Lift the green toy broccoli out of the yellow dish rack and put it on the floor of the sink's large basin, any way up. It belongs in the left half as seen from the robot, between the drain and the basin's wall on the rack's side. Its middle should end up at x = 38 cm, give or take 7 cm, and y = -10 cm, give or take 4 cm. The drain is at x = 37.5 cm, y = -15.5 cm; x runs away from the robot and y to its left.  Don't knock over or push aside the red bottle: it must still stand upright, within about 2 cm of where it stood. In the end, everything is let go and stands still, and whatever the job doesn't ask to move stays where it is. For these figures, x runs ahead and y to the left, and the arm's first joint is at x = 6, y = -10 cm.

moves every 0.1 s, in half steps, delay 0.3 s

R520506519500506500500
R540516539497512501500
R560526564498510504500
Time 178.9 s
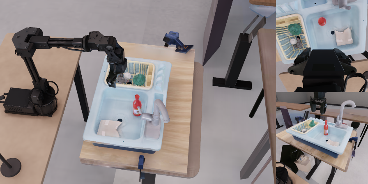C553 R481712420502600504533496594052

R576534578497510503500
R577540580496508505500
R574542577496508505500
R553552555496510505500
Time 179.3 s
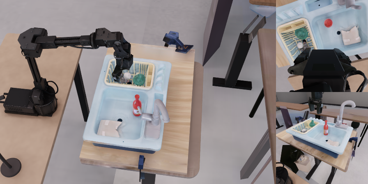C553 R488713428501600504544496590052

R533560534496510505500
R517540516495506502500
R508518506
R506506502
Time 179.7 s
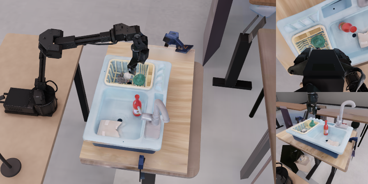C553 R499720440499600503552498586052

R504508502
R504510502
R506508501
R506506502
R504508502
R506508502
R506506502
R506508502
R506508502
R506508502
R508530506498500499489
R511552509498500499489
R504560506499498502493
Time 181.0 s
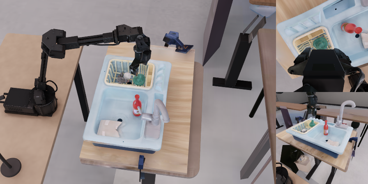C553 R501722441499600502553499585052

R500562504
R501546503
R499534502
R499520502499500502460
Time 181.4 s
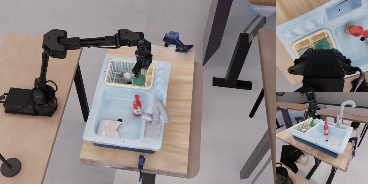C553 R503730442501600502553498584041

R499512502499500502460
R502508501499498502475
R502508501499498502488
R500506500499500502489
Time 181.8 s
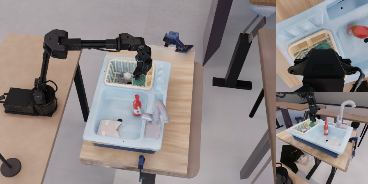C553 R503735442501600502553498584020

R500508500499500502489
R501508503499498502489
R501506503
R502508501
R502508501
R500508500
R499508502
R501508503
R502508501
R502508501
R500508500
R500508500
R501510503
R501508503
R500508500
R502488501
R502468501
R500444500500504500490
R502422501499508497490
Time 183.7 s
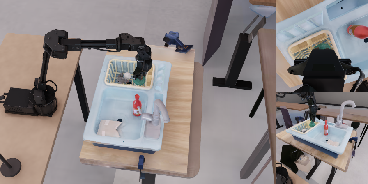C553 R502735442500600502554499584012

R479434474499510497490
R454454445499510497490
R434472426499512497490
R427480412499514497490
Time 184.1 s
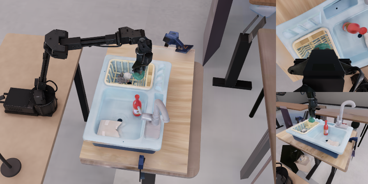C553 R502725442498600502556500583012

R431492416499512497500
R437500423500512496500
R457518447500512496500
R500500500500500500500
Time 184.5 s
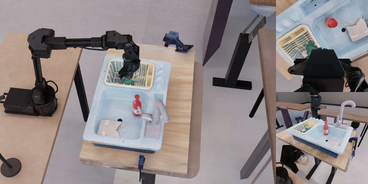C553 R489722429496600501563501578000

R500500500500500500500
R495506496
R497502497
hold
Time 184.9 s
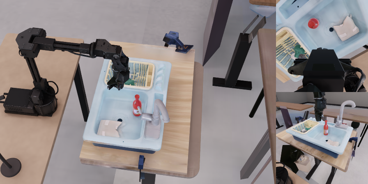C553 R483723422498600501567501574000

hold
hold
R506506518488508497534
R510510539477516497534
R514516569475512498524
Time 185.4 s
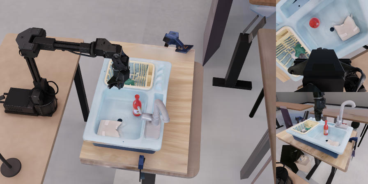C553 R483723422497600501567501575000

R516520590475510498506
R518524597475510498500
R519528597474510500500
R517534588473510502500
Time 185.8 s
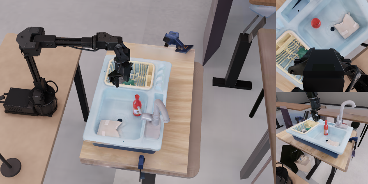C553 R485724428500599487577509563033

R516538581471512501500
R510542554471514501500
R504548532473512502500
R501530513484506502500
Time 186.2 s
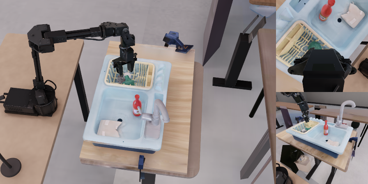C553 R488730444499595469585518550033

R499512506492500503500
hold
hold
hold
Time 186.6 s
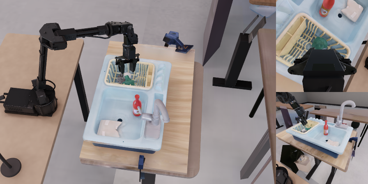C553 R489737450496590456588524541033

R501516498
R500532496
R498540490
R497546488
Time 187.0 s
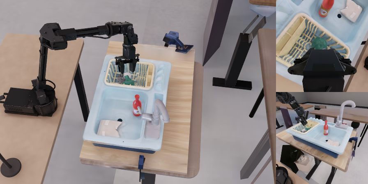C553 R489737449495589455588525541033

R498536490
R499526491
R501514492
R499508493
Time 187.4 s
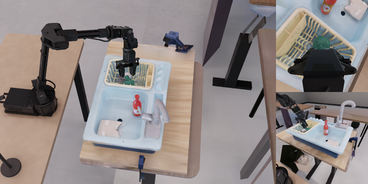C553 R489743449497589455588524541033

R501504494
R501504494
R501504494
R500504496
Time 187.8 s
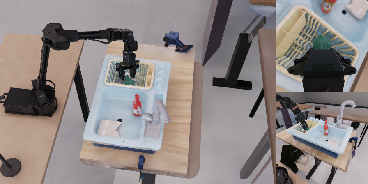C553 R489745449496589455588524541033

R502504496
R502504496
R500504496
R500504496
R502504496
R502504496
R502504494
R501508492
R501514492
R501512494500500500467
R501508494500502500467
R501504494500500500481
R501508494500500500487
R501508494502502501488
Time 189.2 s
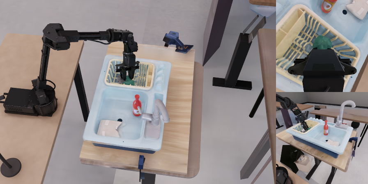C553 R489746449497589455588524541017

R501506494502502501488
R500508496
R500508496
R501508494
R501508494
R500508496
R500508496
R501508494
R501508494
R500508496
R500508496
R501508494
R501508494
R500508496
R500508496
R500490496
R501472498
R503444503
R499422506
R499408506525492502490
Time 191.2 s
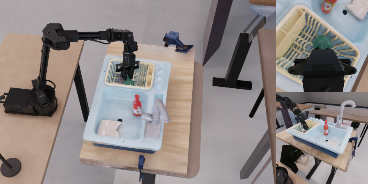C553 R489746448497589455588524541012

R496398500551484502490
R484424456562486502490
R474458413560488502490
R467478395560492502490
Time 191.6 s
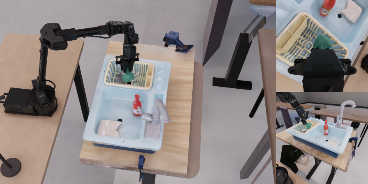C553 R489733450493592462584526547012

R465488394559494505490
R467494395559494505490
R464500396559494505490
R473522425558494507490
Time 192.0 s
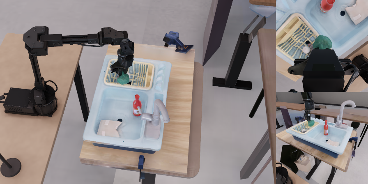C553 R484726437490599505575505566012

R484542456557492509490
R493536482535496509490
R497518492513502505490
hold
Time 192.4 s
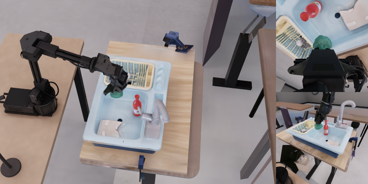C553 R478726421486590542568478570012

hold
hold
R498530506
R495560507
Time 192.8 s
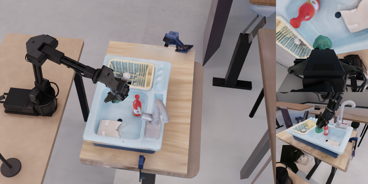C553 R478730420482585549569475568012

R497572503
R499570502
R500552500
R500536500
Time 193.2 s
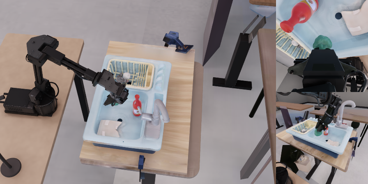C553 R477737421481584551568474568012

R503518499
R501510498
R500510500
R502510501
